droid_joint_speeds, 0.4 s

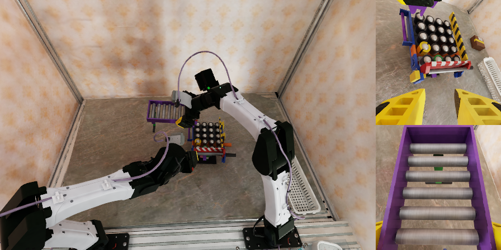R joints 26 121 114 -45 -34 -53, 439 16 218, 21 72 -66, 97 -7 23, 88. L joints -56 78 50 -6 -17 -46, 249 -15 198, 67 -53 -52, -27 -83 49, 32. Camera -119 16 833, 62 -4 -78, -5 -100 2

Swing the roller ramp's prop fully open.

[0.00, 0.08, -0.06, 0.06, -0.02, 0.07, 0.50, -0.01, 0.01, 0.00, 0.00, -0.01, -0.01, 0.66]
